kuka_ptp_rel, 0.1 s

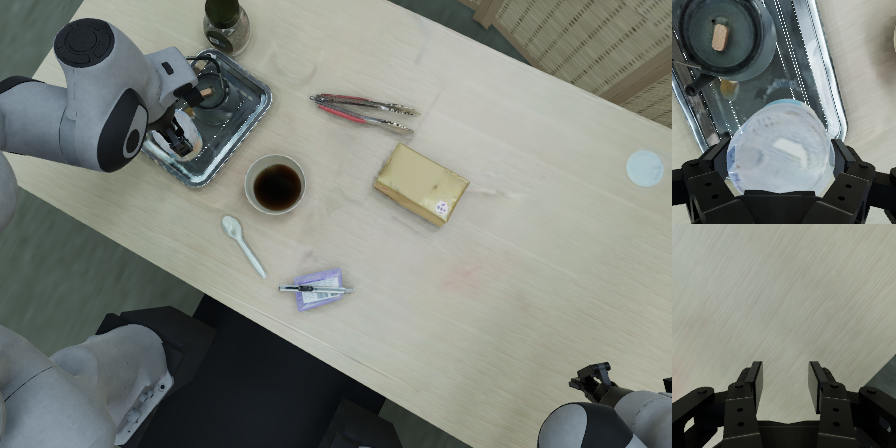R joints 3 -21 -37 -154 -18 135 -11, 330 -463 194, -1 0 -100, -80 -60 1, 35. L joints -11 0 24 -149 -1 149 -2, 428 354 125, 0 0 -100, -49 -87 0, 71. Camera 312 -34 1001, 11 5 -99, 45 -89 0

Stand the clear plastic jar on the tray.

R: GRIP(34.7)
L: PTP_REL {A1 0.12, A2 0.77, A3 -0.25, A4 0.00, A5 -0.67, A6 0.66, A7 0.46}
L: GRIP(30.7)
